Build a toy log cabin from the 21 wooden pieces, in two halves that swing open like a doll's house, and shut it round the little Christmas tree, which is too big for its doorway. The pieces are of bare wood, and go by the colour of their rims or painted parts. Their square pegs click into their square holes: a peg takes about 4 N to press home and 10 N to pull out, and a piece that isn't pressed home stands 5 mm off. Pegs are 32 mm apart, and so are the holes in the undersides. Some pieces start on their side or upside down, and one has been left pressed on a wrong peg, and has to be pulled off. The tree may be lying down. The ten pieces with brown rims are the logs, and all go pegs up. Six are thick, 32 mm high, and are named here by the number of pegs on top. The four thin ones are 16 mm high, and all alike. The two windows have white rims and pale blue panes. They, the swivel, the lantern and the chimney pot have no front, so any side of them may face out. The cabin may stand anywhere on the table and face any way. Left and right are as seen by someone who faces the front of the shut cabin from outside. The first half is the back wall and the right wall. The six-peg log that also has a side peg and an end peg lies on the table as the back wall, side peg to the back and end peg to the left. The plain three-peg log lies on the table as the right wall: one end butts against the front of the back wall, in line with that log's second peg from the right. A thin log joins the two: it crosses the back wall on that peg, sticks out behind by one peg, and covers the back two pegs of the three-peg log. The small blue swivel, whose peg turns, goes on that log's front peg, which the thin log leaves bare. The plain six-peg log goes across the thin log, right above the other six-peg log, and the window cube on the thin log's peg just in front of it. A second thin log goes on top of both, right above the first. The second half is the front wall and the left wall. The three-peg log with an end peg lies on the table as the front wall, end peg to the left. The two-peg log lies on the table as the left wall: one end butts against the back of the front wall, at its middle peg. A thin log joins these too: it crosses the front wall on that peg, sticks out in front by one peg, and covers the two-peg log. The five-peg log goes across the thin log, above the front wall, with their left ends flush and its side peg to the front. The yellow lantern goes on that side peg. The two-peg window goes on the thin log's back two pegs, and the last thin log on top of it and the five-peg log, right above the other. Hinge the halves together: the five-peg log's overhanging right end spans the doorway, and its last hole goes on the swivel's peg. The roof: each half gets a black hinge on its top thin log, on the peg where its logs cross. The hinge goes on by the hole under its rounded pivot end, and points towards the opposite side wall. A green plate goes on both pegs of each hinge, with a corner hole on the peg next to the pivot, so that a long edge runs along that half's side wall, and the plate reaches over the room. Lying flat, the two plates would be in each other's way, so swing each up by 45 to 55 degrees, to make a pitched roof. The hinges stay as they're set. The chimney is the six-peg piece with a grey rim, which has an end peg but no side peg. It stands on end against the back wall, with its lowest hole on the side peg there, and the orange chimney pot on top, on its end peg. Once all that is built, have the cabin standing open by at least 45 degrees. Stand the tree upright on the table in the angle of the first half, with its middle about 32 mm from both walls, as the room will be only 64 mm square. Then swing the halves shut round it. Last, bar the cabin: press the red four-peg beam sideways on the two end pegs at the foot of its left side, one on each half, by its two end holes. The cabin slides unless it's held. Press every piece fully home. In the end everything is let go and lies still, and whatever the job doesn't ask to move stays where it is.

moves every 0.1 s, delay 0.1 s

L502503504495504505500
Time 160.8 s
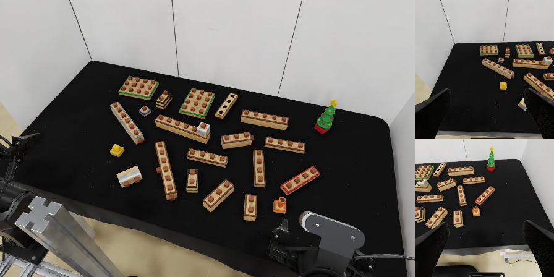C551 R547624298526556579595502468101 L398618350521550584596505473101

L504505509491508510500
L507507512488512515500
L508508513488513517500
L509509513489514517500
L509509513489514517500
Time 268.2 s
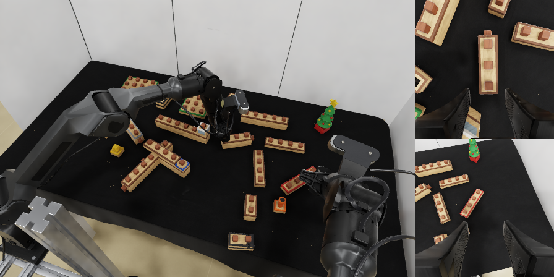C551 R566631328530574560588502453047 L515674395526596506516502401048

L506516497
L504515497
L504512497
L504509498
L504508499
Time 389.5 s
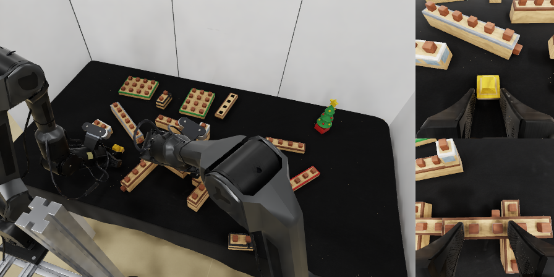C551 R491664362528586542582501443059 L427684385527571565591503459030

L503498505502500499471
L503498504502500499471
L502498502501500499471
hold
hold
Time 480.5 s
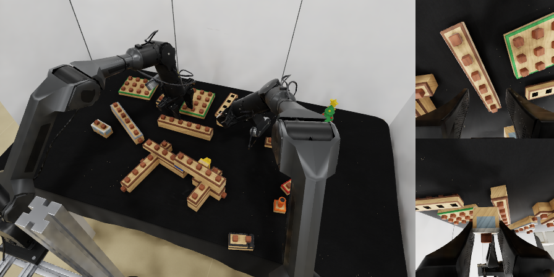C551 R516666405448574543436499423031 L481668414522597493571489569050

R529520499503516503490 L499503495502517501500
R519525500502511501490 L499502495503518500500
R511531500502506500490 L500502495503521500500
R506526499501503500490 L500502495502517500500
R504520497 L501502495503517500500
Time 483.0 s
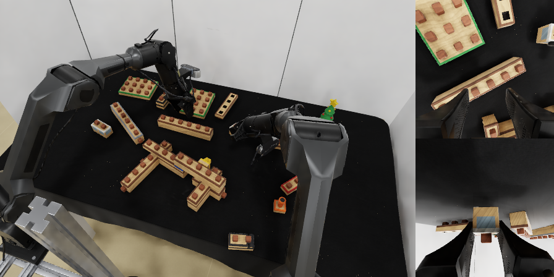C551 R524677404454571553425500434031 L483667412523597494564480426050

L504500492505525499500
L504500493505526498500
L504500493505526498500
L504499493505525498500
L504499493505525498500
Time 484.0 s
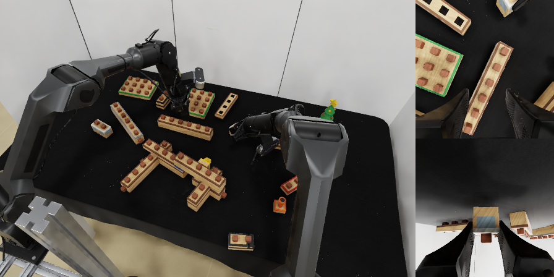C551 R524677404454571553425500434031 L484666411525597494501494400050

L505499493505525498500
L506501493506525498500
L507503493506525498500
L508508493503518499500
L507512493501511500500
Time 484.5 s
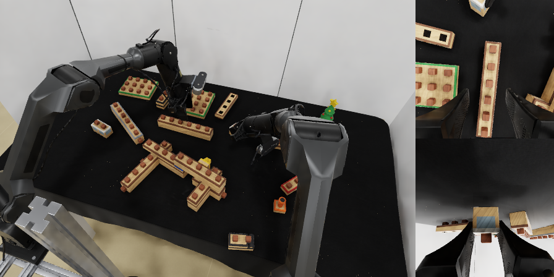C551 R524677404454571553425500434031 L485666410525597494469502405050

L507514494499505500500
L507516494499503500500
L507516494
L507516494
L506518493
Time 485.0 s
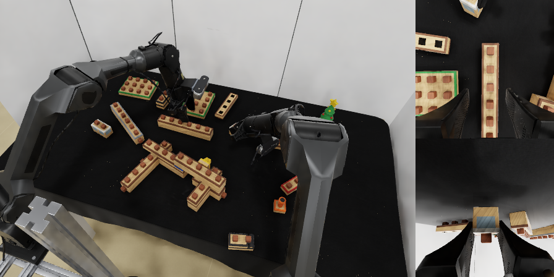C551 R524677404454571553425500434031 L486668410526596495466504406050

L504517493498502501500
L504514492497502501500
L503511493497501501500
L503509493
L503508493
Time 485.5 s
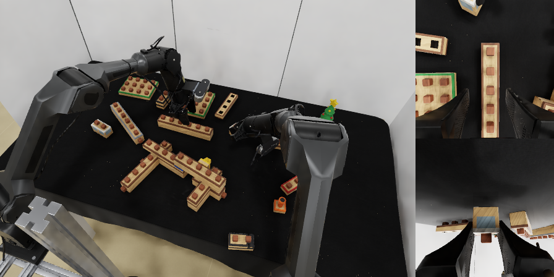C551 R524677404454571553425500434031 L486671410526596494465503406050

L503507493
L503506494
L502504496
L500502498
hold
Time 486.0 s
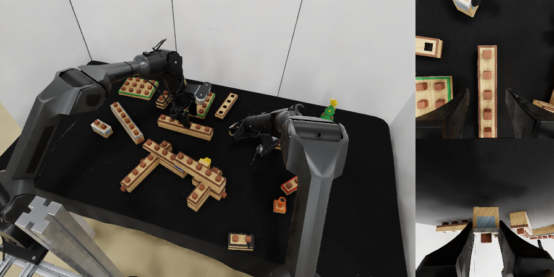C551 R524677404454571553425500434031 L487672408525596492464501407050

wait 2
R499503500499500499490
R499506500498500498490
R498508500498499497490
R499508501499499497490
R498506502
R498503503501500499507
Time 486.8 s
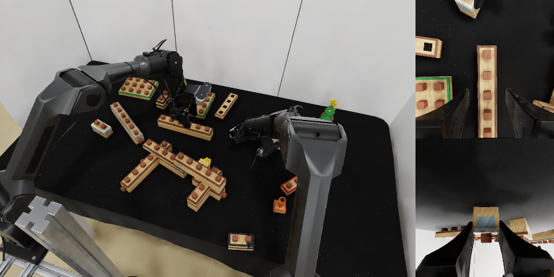C551 R525681403455574551425500434031 L487672408525596492464501407050

R498502503
R498501503501500499514
R498501503
R497501502500500500511
R497499502
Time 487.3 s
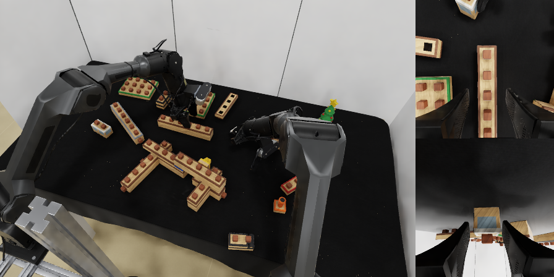C551 R525682403456574551425500434045 L487672408525596492464501407050

R497499502
R497498502
R498498502
hold
hold
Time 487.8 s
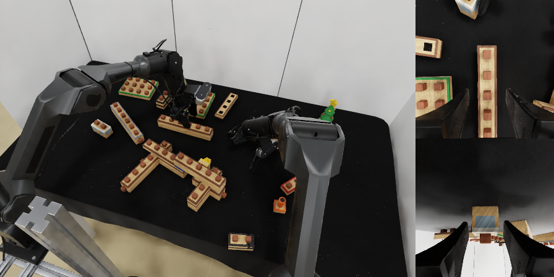C551 R524681404455573551425501434047 L487672408525596492464501407050

hold
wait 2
L502508500
L504514499
L505519498
L505519498
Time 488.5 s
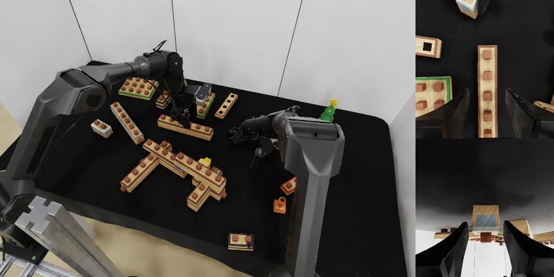C551 R524681404455573552425501434047 L488675408525596492465501406050

L505517497
L505514497
L505513497
L504513496
L504512497
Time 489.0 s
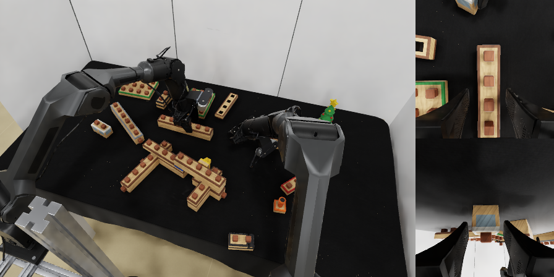C551 R524681404455573552425501434047 L489679408525596492465501406050

L504512497
L503511497
L503509497
L502506497
L502505497500501500460
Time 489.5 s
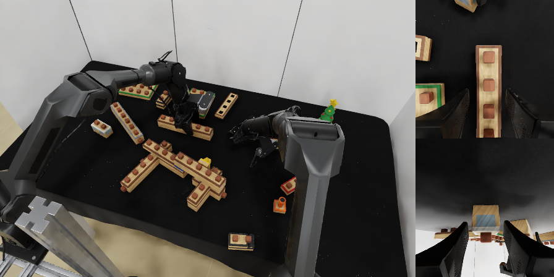C551 R524681404455573552425501434047 L489681408525596492465501406043

L502505497500501500460
L502504498500501500465
L502504498500501500470
L502504498500501500470
L502504498500501500470
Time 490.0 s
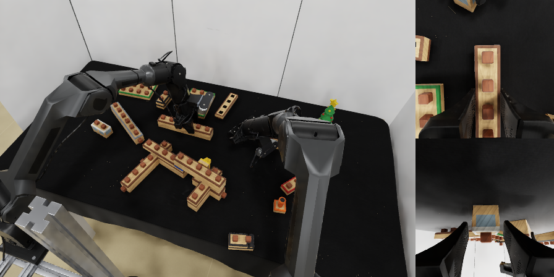C551 R524681404456573551425501434047 L489681408525596492465501407031

L502503499
L502503499
L502503499
L502503499
L501503499
L501503499
L501502499
L501503499
R506492495 L501493499
R511483490 L500482500501500500490
R515471482502496498500 L488471510504497500490
R518463476503493497500 L474459521508493500490
R512471479503491496500 L468457527510492500490
R505483485503491496500 L470462528510492500490
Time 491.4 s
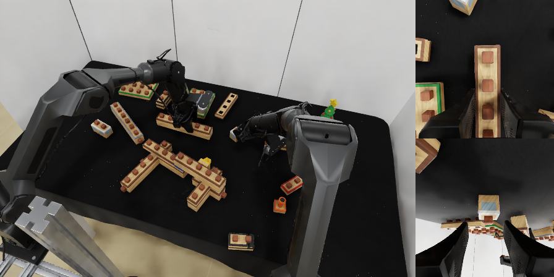C551 R530671400456573552427505431047 L486676408525597496465505406031

R500492490502492497500 L474470525509493500490
R498496492501493497500 L478477519507494500490
R497495493501493498500 L481479515506495500490
R498495493501494498500 L484479514505495500490
R498494495502495499500 L485479515505495500490
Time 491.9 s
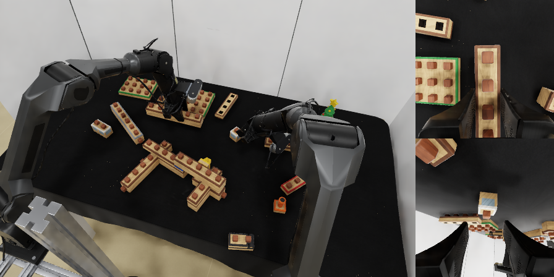C551 R530670398455574550434510426047 L480671413525597503470511405031

R498493496502495499500 L485479515505495500490
R498494495502495499500 L485480514505496500490
R498493495502495499500 L484480514505496500490
R499494496501496499500 L486481513504496499490
R499495496 L489483512503496499490
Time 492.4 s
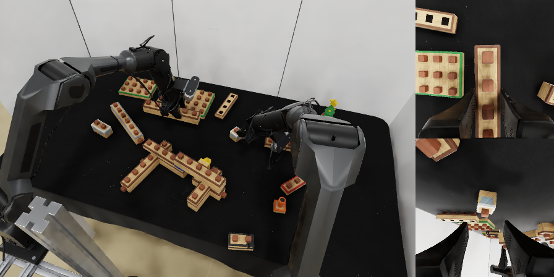C551 R529669398455574550436512424047 L478669414525597506471513405031

R499495496 L491484511503497500490
R499495497 L492484509503497500490
R499496498 L492484509503497499490
R500498498 L491484510503497499490
L494487507502498500490
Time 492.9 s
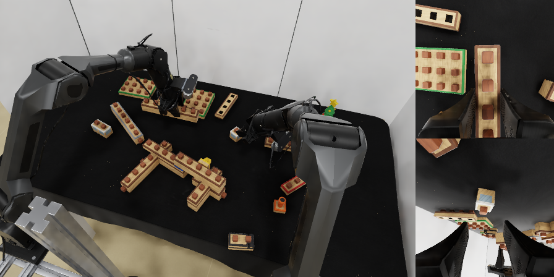C551 R529668397454574549438513422047 L477667416525596508473515405031

L495492505
L497496502
L499497500
L500498499
hold
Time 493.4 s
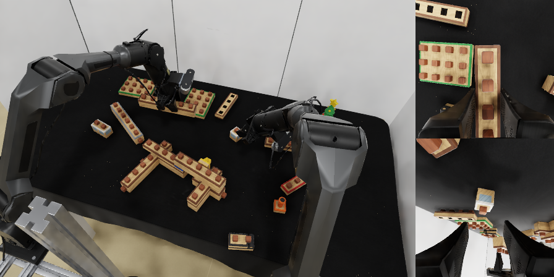C551 R529668397454574549438513422047 L475665418525596510475516405031

hold
hold
R499499500502496498500 L489492505504498500490
R498498500504492495500 L477484510507495500490
R498496499505489493500 L467479513509493500490
R499497500504491495500 L475486513507494500490
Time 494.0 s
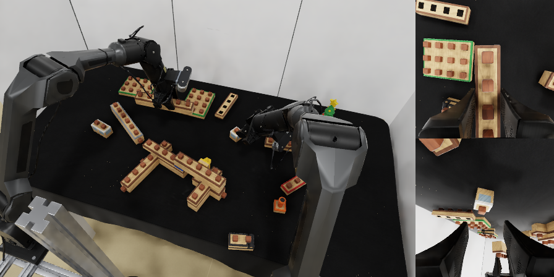C551 R529668396453575547445517418047 L469659420524596516478521405031

R497496501505489494500 L475486509508492500490
R496495503507487492500 L472484505509489500490
R497495504507488492500 L474485502509489499490
R496496505508486491500 L481485496508485497490
R494496505508483490500 L487487490506482496490
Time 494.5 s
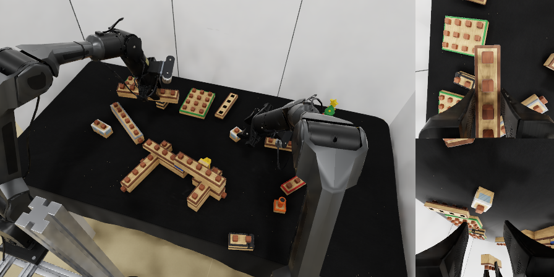C551 R529668396453576545458526413047 L460652420521594528491530405031

R493496505509480489500 L497491481504479493490
R492498504509479488500 L508494475502479492490
R493501503509479488500 L518499469500479490490
R493502503508479488500 L523502467499479489490
R493503503508479488500 L525504465498479489490
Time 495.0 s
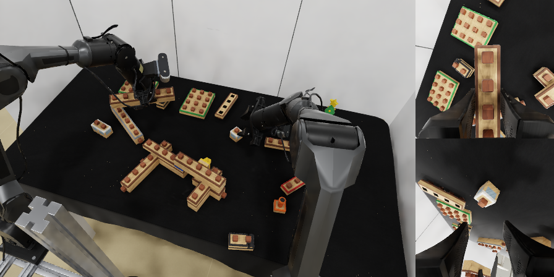C551 R527665397452577542488542410047 L461649410519591536524531408031

R493502503508479488500 L526504464497480488490
R495503502506485492500 L519504475498487491490
R495503503506485492500 L518504474498487491490
R495503503507484491500 L519505470497486490490
R495502504505487493500 L515505476497489492490
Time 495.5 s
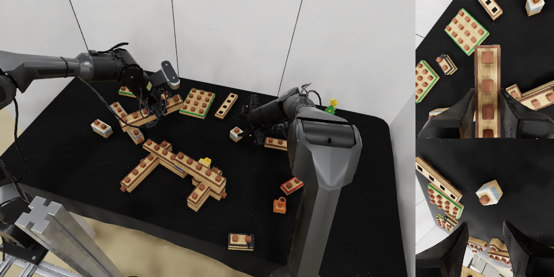C551 R525665397452579538517550415047 L469650396521590537551522417031

R496502503506485492500 L512507473496488492490
R496502503507483491500 L510510469494486492490
R495503503508481489500 L500516465490484494490
R495503504508480488500 L491522465488484497490
R496503503506485491500 L490518475491489499490
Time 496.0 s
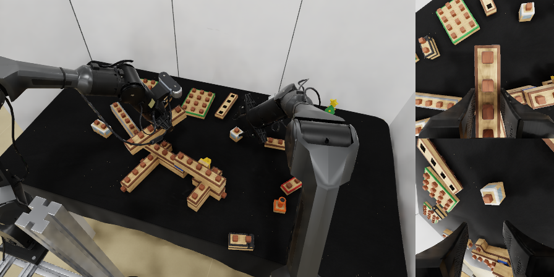C551 R524665398454581535539554425047 L469653386520592534566512426031

R497502503505486492500 L484520479489492501490
R497503503505486493500 L476523480487494503490
R497502504505486493500 L473523481486495504490
R497502504506484491500 L478525488490491502490
R497502504507482490500 L486526493495487499490
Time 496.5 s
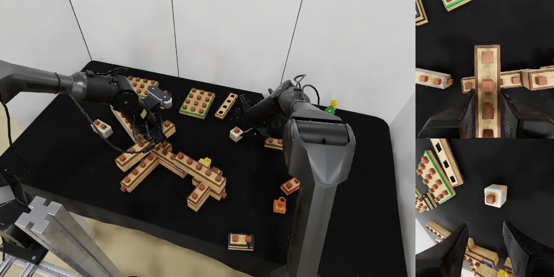C551 R524665398455584532557554438047 L461660379514597522574504433031

R497502504508479489500 L493519497498489498490
R497503504508478489500 L499512499499494498490
R497503504508478488500 L500508500
R498502504507478488500 L500508500
R498502504507478488505 L500508499
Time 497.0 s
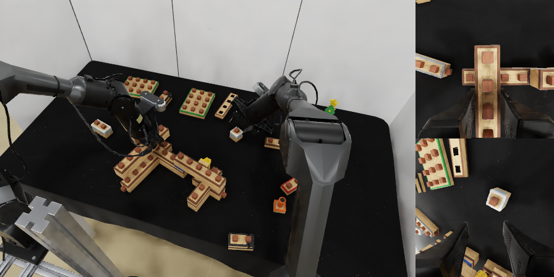C551 R523665398459587528579549463047 L460663378514597521581501441031

R499502504507478489505 L500508499
R499502504507478489500 L499507499
R499502504507478489500 L499505499
R499502505507478488500 L499502499
R500502505507478488500 L500501500
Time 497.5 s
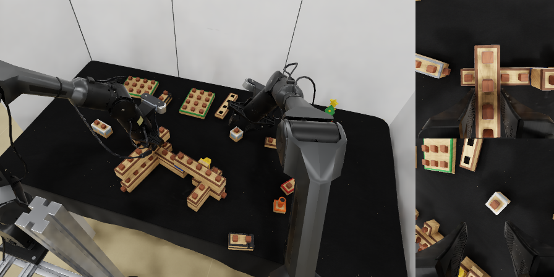C551 R523664398464590524592539493051 L460664378514597521580501441031

R500502505507478488500
R500501505507478489500
R500501505506478489500
R501501506506478489500
R501501506506478488500
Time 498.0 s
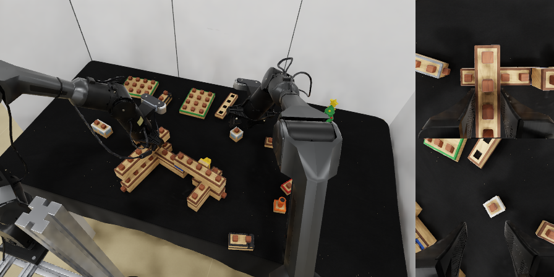C551 R524664398471593521593523527051 L460665378514597521580501441031

R502501506506478488500
R502500506505478488500
R502500506505477488500
R501502506505477488500
R501505507505477489500
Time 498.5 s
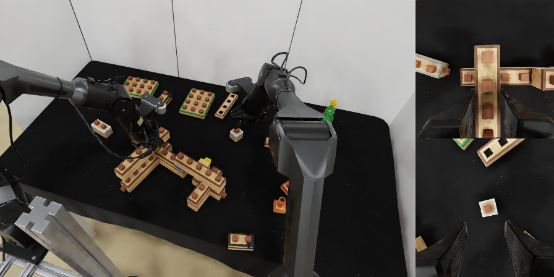C551 R525664399479596519582507556051 L460665378514597521580501441031

R499510507503484492500
R497513507502491495500
R496513506501496498500
R495511507
R495510507
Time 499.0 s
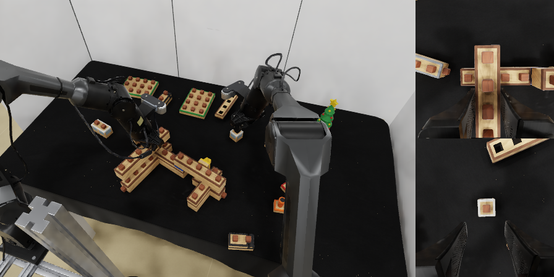C551 R525668399481597516576504565051 L460665378514597521580501441031

R495510508503499499500
R495510510503499499500
R496508509503499499500
R497506507
R497503507503499499500
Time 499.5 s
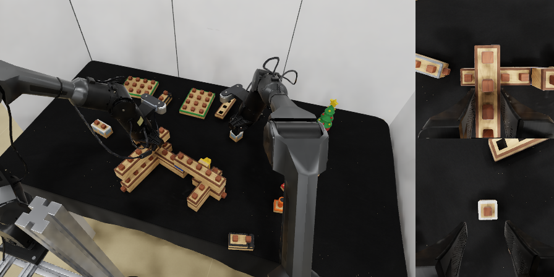C551 R525671399482597516576504565051 L460665378514597521580501441031

R497502507503499499500
R497502507503499499500
R498502506
R499501504
R500499503
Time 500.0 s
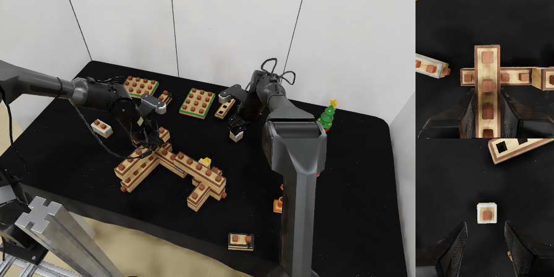C551 R524671401482597518575501566051 L460665378514597521580501441031

R500499502
hold
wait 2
L500502501
L501504501
L501504501
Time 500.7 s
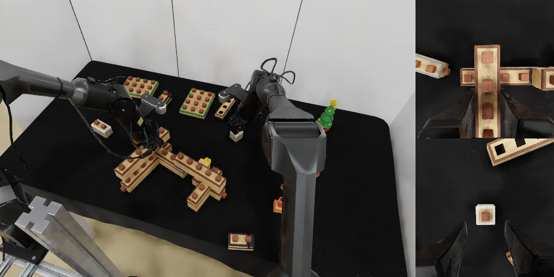C551 R524671401482597519575501566051 L460665378514597521580501440031

L501504501
L501502501
L500502500
hold
hold
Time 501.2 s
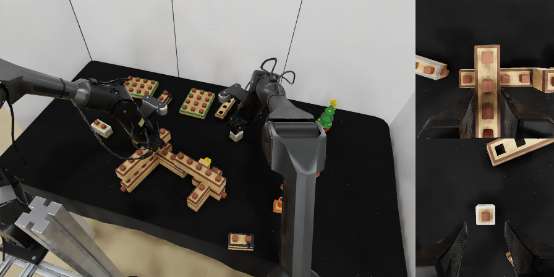C551 R524671401482597519575501566051 L460666378514597521580501440031

hold
L499502499
L499502499
L499502499
L499502500
hold
L500502500
hold
L500502500
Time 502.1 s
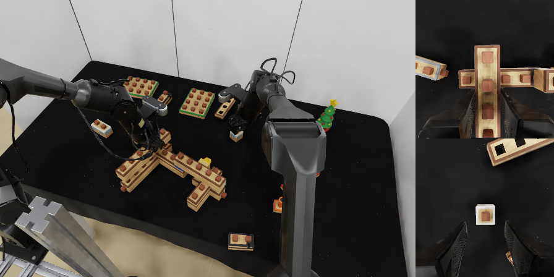C551 R524671401482597519575501566051 L460667378514597521580501440031

L500503500
L499502499
L499502499
L499502499
L499502499
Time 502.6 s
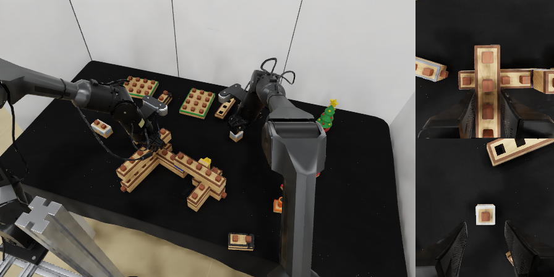C551 R524671401482597519575501566051 L460667378515597522580501440031

L499502499
L499502499
L499502499
L499502499
L499502499
L499502499
L499502499
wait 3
L498495498
L498488497
L498491497
L498493498
L499494500
L499495500501499499490
L499496500
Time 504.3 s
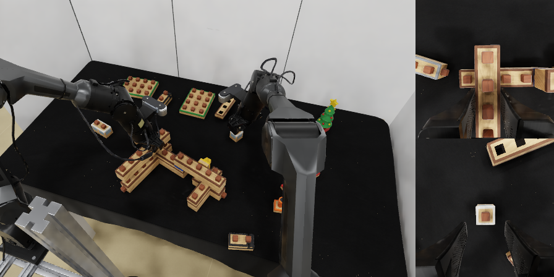C551 R524671401482597519575501566051 L460667378514597521580501440031

L499496500
L500495501
L500494501
L500494501
L500495502
L500495502
L500496502
L500497501
L501498501
L501498501
L500499501
L500499502
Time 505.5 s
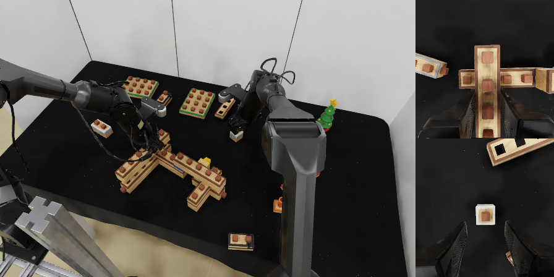C551 R524671401482597519575501566051 L459667378514597521581501441031

L501498502
L501498501
L501498501
L501498501
L501498501
L501498501
L501498501
L501498501
L500498501
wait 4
L501500500
L501501500500499500490
L497507497499498501490
L494512495498498503490
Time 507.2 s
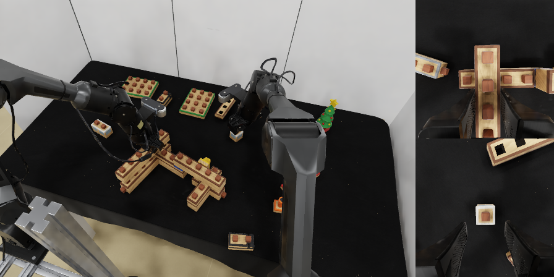C551 R524671401482597519575501566051 L459668378514597522581501442031

L489517492496499505490
L484523488494499508490
L480526485492499510490
L477529481491499511490
L478527482492499511490
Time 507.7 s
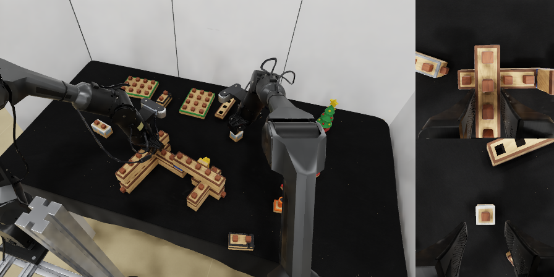C551 R524671401482597519575501566051 L459669378513597521582502442031

L479524483492499510490
L480523484492499509490
L480523484492499509490
L489514490495499506490
L498505497499500501490
L501502499500500500490
L505497502501501498490
L503498501
L502498501
L502498501
L502499501
L502499501
L502498500
L502498500
L502499500
L502499500
L502499500
L502499501
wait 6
L501499500500499499518
L501499500500499499518
L501499500500499499515
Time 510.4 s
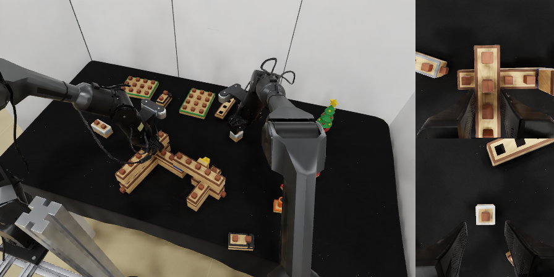C551 R524671401482597519575501566051 L459668378514596522581502442047

L499502499
L497504498
L497504498
L497503498
R499508501 L498503498
R498514503 L498503498
R498518504 L498503498
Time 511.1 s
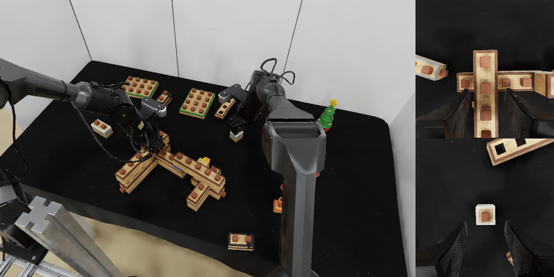C551 R524673401482597518575501566051 L460668378515596522581501442048

R498515504 L498503498
R498511504 L497503498
R497509504 L498502499
R497508505 L498502499
R497508505502501500500
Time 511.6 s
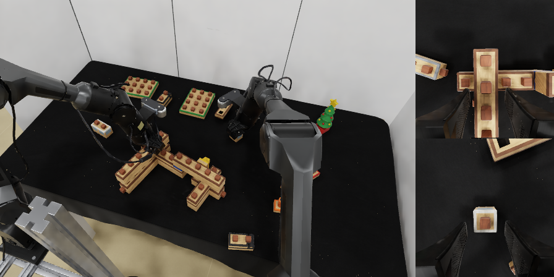C551 R524679402483597518575501566051 L460668378515596522581501442048

R497507504
R497506504
R498507502
R498506501
R499504500
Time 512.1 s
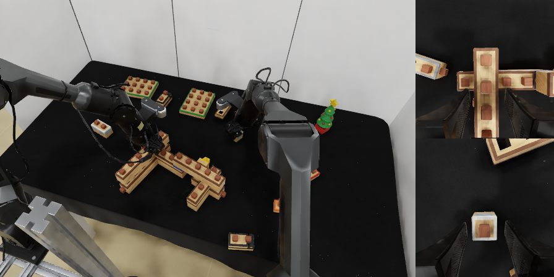C551 R523681403483597519575500566051 L459668378514596522581501442048

R499502500500500501460
R499501501500500501460
R499501501500501501463
R499501500500501501470
R499501500500501501470
